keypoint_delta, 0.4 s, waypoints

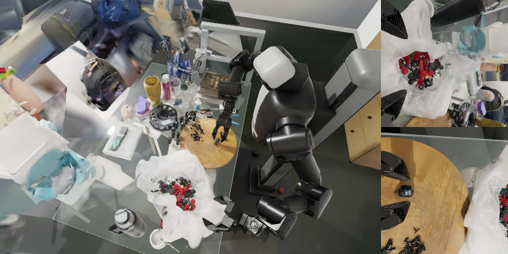R 178 1104 640, -22 87 -45, -89 1 45, 38. L 76 950 195, -68 59 44, 55 0 84, 92. Camera 1172, 0 83 56, 100 0 0

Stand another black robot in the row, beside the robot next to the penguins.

R501491500504500499496500503
